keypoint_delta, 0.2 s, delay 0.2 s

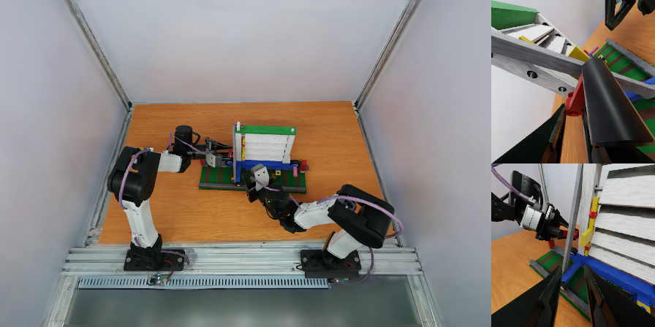R 12 807 444, -52 20 83, 85 -1 53, 31. L -64 819 557, 96 21 20, -4 79 -62, 22. Camera 944, 0 85 52, 100 0 0

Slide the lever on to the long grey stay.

R500500500496500498504500503 L511501499502487510500506493
